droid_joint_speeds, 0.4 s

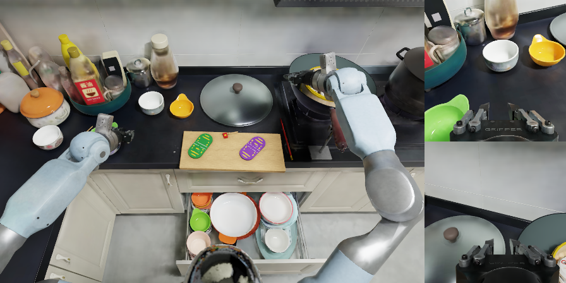R joints -105 -58 65 51 121 -33 -23, 808 -287 211, 77 31 -55, 38 -93 0, 28. L joints 79 31 -61 -102 -125 42 -22, 609 340 107, 74 -4 -68, -19 -97 -14, 32. Camera 2 18 891, 58 0 -82, 0 -100 0

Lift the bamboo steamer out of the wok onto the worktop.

[-0.05, -0.05, -0.37, -0.35, -0.07, 0.02, -0.59, 0.74, -0.62, 0.02, 0.68, -0.08, 0.51, -0.01, 0.66, 0.68]
